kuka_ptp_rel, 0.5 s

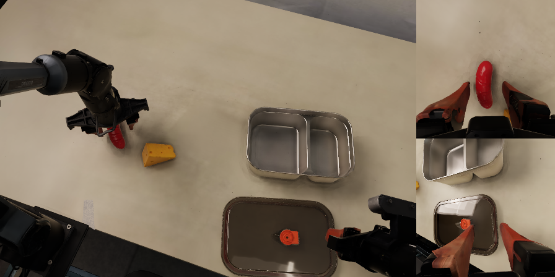R joints -17 69 -15 48 44 -63, 175 -238 72, 31 42 -85, 21 -90 -37, 46. L joints -4 98 -43 4 38 -45, 266 273 27, 4 6 -100, 58 -81 -2, 59. Camera -9 -38 720, 41 14 -90, 32 -95 0

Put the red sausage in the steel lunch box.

R: GRIP(46.0)
L: PTP_REL {A1 0.05, A2 0.13, A3 -0.02, A4 0.01, A5 -0.12, A6 0.04}
L: GRIP(59.5)
